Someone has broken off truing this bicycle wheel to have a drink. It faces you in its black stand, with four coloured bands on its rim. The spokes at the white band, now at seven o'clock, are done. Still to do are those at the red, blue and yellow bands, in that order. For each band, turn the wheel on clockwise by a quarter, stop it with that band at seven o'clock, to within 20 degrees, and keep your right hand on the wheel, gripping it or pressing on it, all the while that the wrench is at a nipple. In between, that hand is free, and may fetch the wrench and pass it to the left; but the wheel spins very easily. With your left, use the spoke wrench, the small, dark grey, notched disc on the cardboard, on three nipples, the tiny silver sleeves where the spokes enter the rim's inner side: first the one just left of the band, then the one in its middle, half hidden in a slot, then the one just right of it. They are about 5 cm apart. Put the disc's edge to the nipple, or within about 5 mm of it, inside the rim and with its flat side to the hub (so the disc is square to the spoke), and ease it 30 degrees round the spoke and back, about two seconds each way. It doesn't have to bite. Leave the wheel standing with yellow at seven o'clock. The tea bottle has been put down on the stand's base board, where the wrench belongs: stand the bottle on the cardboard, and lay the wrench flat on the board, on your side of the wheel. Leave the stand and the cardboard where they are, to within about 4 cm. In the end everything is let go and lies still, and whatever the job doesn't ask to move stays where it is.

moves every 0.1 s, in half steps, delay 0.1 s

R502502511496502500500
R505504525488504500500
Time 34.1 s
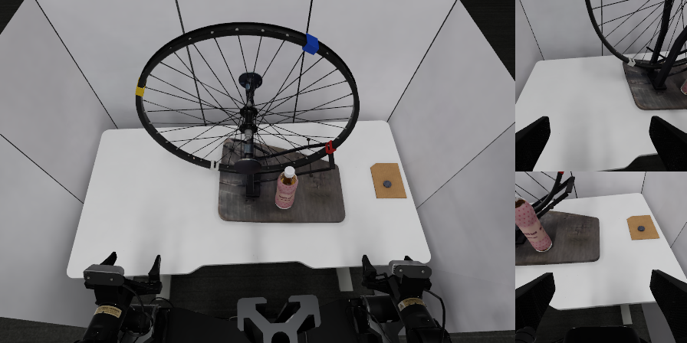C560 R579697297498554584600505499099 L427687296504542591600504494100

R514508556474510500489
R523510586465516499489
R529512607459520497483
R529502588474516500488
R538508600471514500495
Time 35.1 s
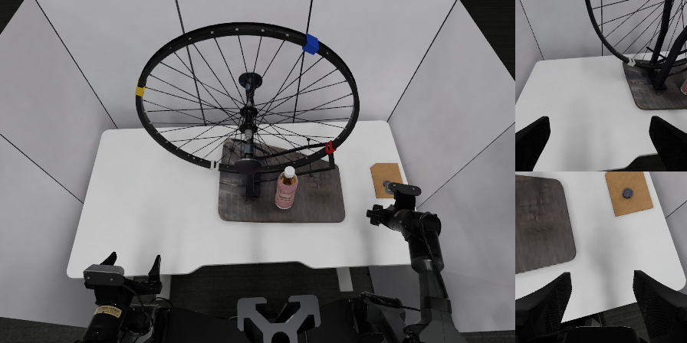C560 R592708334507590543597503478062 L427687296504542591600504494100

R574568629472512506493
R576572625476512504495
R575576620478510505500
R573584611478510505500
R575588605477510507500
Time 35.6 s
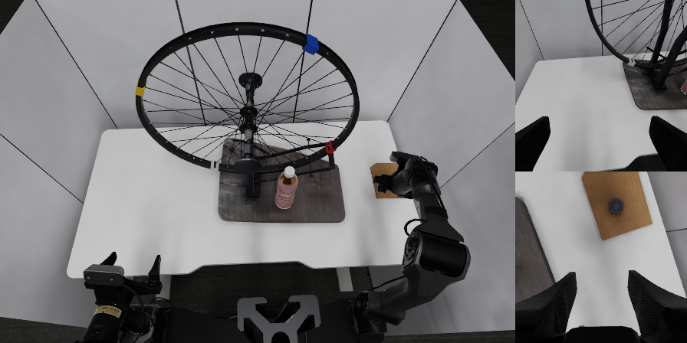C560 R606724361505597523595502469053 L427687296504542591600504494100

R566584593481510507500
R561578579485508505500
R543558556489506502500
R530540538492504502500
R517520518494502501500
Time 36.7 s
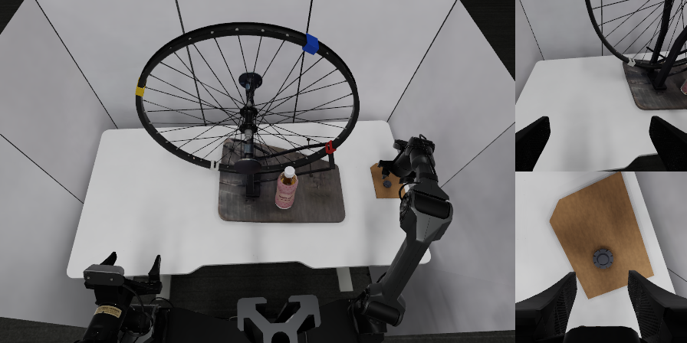C560 R619742380502599511593502463053 L427687296504542591600504494100

R504502498
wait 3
R502508501
R501516503
R503534507500500500495
R503550509500500500495
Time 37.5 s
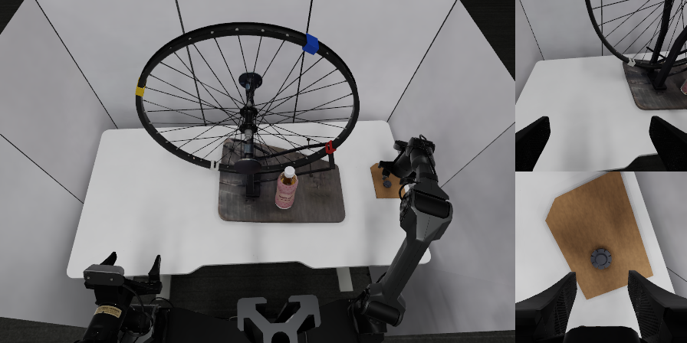C560 R620744380502600509593501463051 L427687296504542591600504494100

R504554512503500499495
R504552512
R503542509
R503534507
R501524506
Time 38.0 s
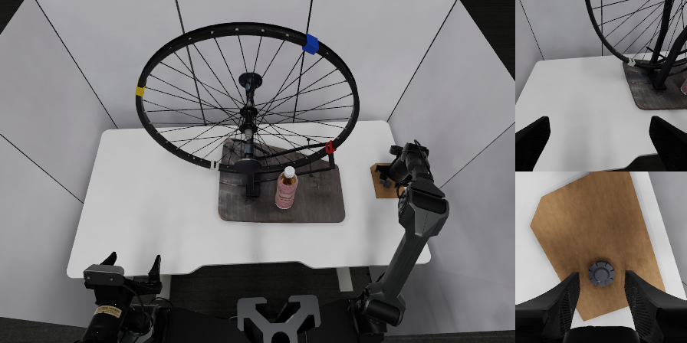C560 R620754382502600509593502463046 L427687296503542591600504494100

R501518503
R499512502
R499508502
R500506500
R500506500
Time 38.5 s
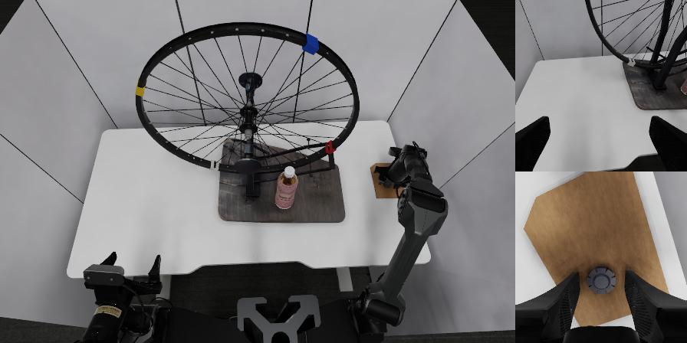C560 R620756382502600510593502463046 L427687296503542591600504494100

R500506500
R500504500
hold
hold
hold
R500502500500500500460
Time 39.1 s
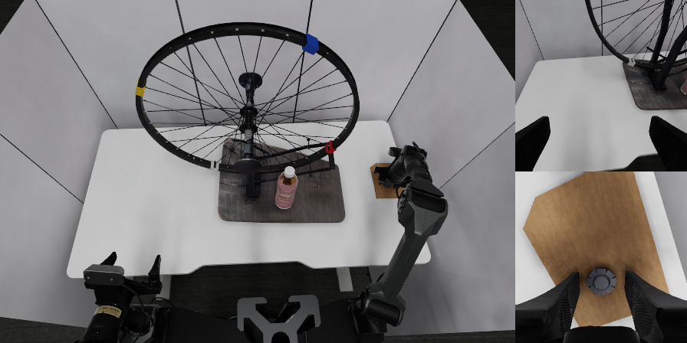C560 R620756382502599510593502463046 L427687296503542591600504494100

R500502500500500500460
R499502497499500502470
R499502497497500501472
R499502497497500501472
R499502497499502502472
R499494497 L507502504499502494500
R499486497 L512504510496502488500
R484462492503498499490 L530508524490506475491
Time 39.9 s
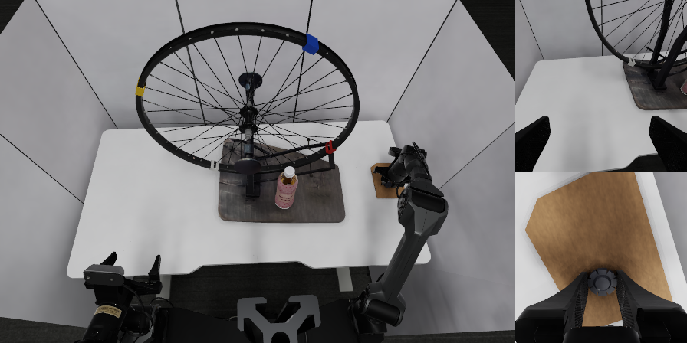C560 R620756382502599511593502463028 L427687296504542591600504494100

R471438486507496500490 L546510536485510460491
R442408475514492500490 L565514547480514447487
R417390470522490500490 L578514552476514437491
R391386466531486501490 L590514553472512432487
R380388465536484499490 L596512550472510429491
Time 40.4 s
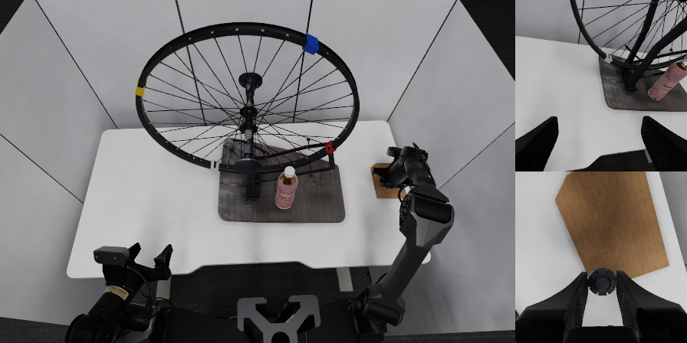C560 R612744375502599515594503467028 L437689303524549584596473488080

R372396458538482500490 L601510546471508431486
R370402455539482502490 L606508542471506431490
R368410451543480504490 L609504537468502432486
R365416447544478505490 L614502533467500433490
R365420444547476509490 L616500527466496435489
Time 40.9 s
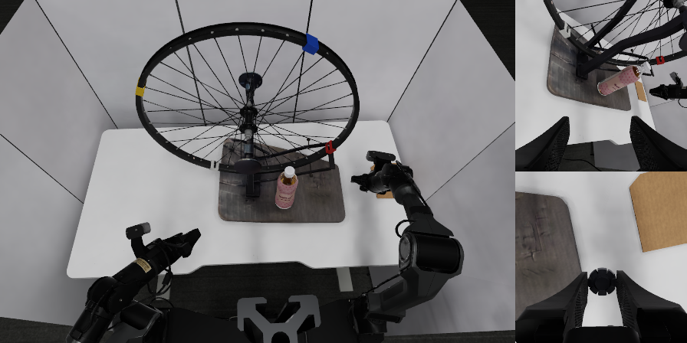C560 R586725363499593537598508483028 L459691312554548569571430494057

R362424440549474512490 L615500524467496436493
R361428439551470516490 L617500518466494435495
R360430436554466520490 L619498515465494437500
R362430437555462526490 L619496507463490436500
R365430437555458528490 L619494503463488436500
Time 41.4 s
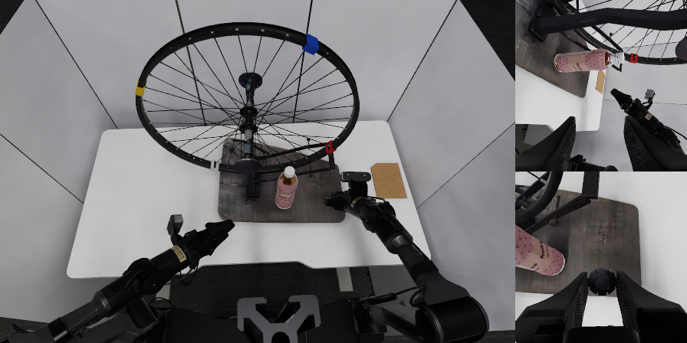C560 R555712347477573564597519512028 L486692316573536559530407519047

R366430438553456532490 L608492503467488441500
R369430437550454532490 L597488501471488446500
R373430435548452536490 L574482500479490458500
R377432433546450536490 L552482500487492468500
R387436435541452536490 L527486503493494481500
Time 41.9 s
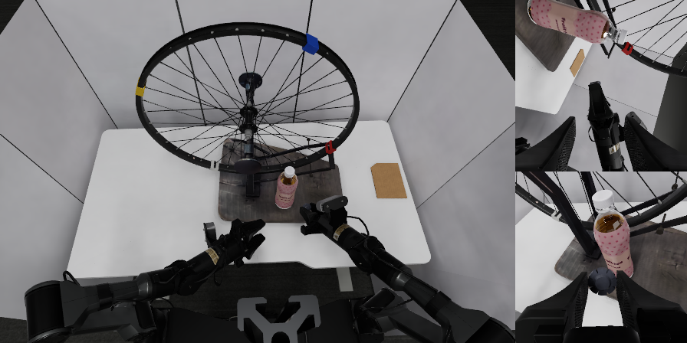C560 R529704333443544569582527551028 L504693315578524558499408540047

R396440436536452533490 L515490503497498491500
R421452449529462526490 L508490503
R444462462520472520490 L506494502
R467476477511484512490 L504496500
R483482486506492509490 L504496500
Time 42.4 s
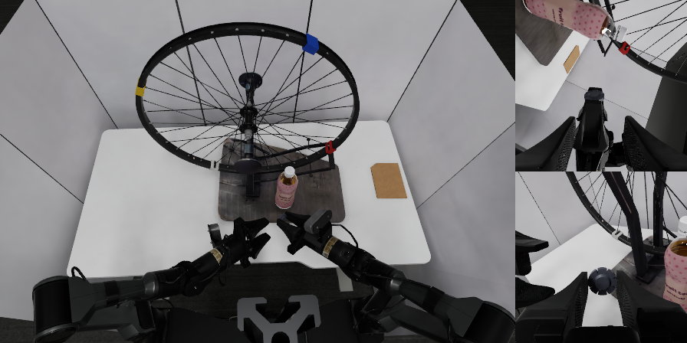C560 R515697324422523559563527573028 L505692316578522559495409542047

R490486494504496505490 L504496500
R493486496502498504490 L503496499
R495486497
R494486498
R496488500
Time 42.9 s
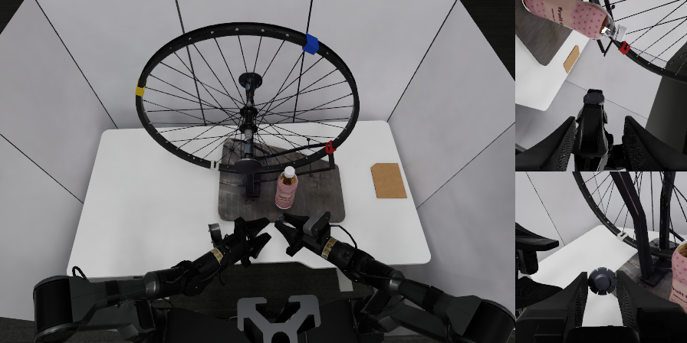C560 R514697323421523558562527574028 L505692316578522559494409541047

R497488501
R497488501
R497490501
R499490502
R499494502
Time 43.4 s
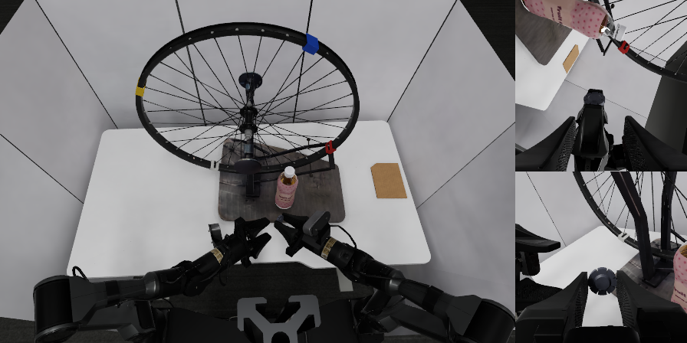C560 R514696323421522558562527574028 L505692316578522558494409541047

R500496500
hold
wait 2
L504502505
L508506510501500498500
L518514521500500496500
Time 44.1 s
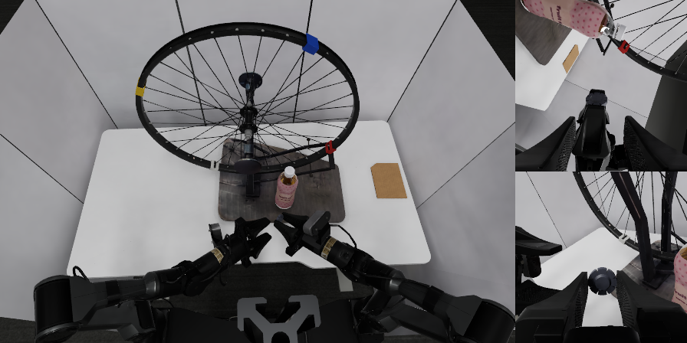C560 R514696323421521558561527574028 L506692316578521558495409541047

L525518531499500494500
L527516536497498493500
L525514535
L521512535
L517510532
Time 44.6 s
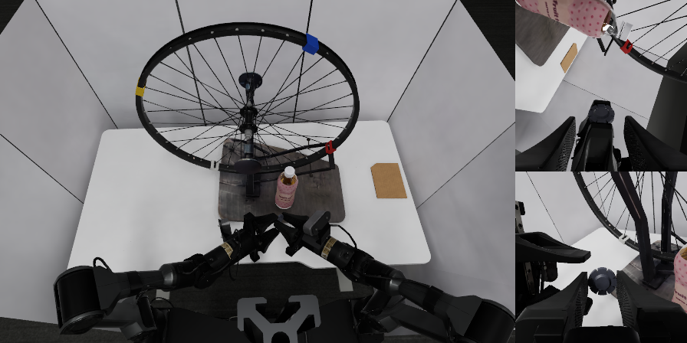C560 R514696323421521558561527574028 L511695321579520558493409540047

L513508525498498499495
L509506520498498499495
L501504513
L498502511
L496500507
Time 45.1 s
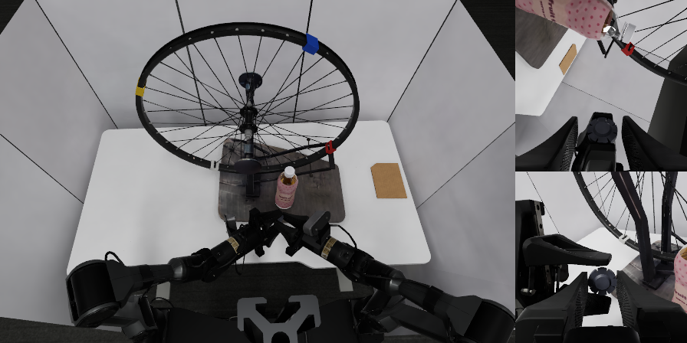C560 R514696323421521558561527574028 L514696324579519558493409540043

L496502507
L496502507
L496502507
L496502507
L498502503
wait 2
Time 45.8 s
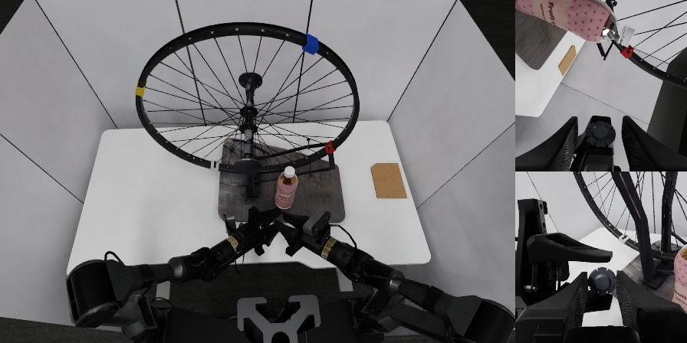C560 R514696323421521558561527574028 L514697325579519558492409541043

hold
L500500500500500500460
L500500500500500500460
L500500500500500500472
L500500500500500500473
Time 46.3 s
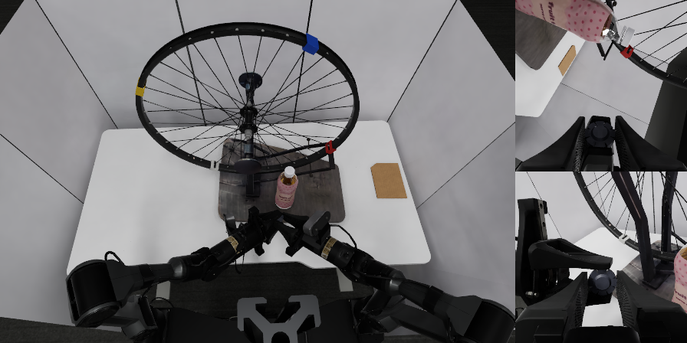C560 R514696323421521558561527574028 L514696325579519558492409541028

L500500500500500500473
hold
hold
hold
hold
R500500500500500500516
R500500500500500500516
R500500500500500500513
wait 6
R506500494
R514498490
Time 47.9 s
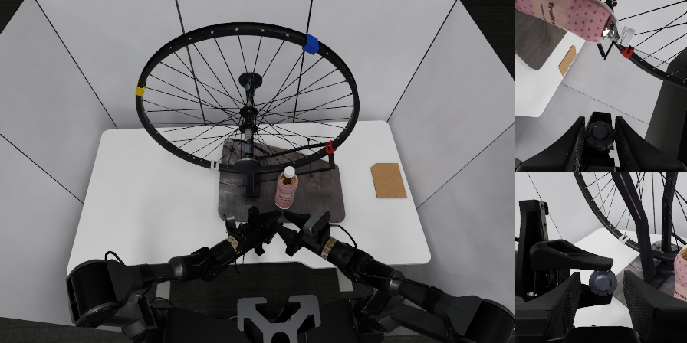C560 R514695323421520558561527574043 L514697325579519558492409541028

R529498481 L494504506506500506490
R541502474 L486508510509498513490
R543512480495504497500 L470516524524496530490
R540522490494506494500 L457526534534494543490
R527530510493510493500 L436532547545492560490
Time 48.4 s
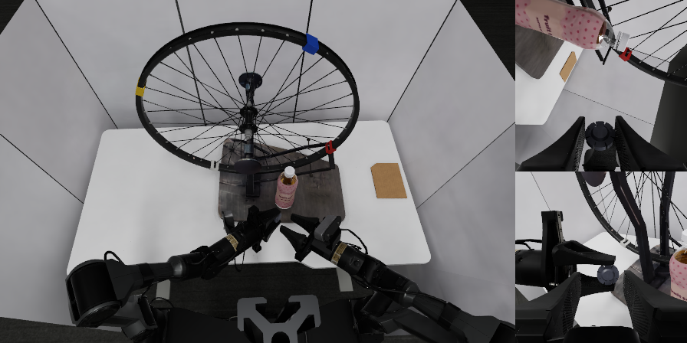C560 R520692319421517558561528575043 L511698328576522562502405530028

R515534524494514491500 L425538554548490569490
R510538537494518491500 L418538557551490576490
R509542546494520491500 L417538556552492578490
R506546554492524490500 L414534556550494582490
R504542560494528491500 L413532554547494582490
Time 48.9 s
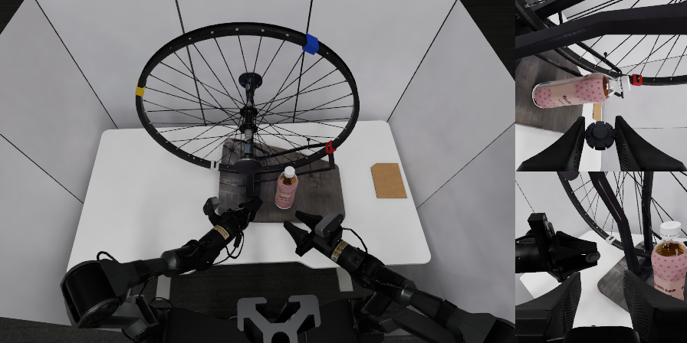C560 R522696324427521565568527568043 L498703339560529574544410500028

R505542570495534490513 L413528554543494585490
R506540575496540488513 L412528553540494585490
R507540574496544483519 L412526553538494589490
R510542570496546481514 L411524550535494589490
R509538563497546479519 L411520550533494590490
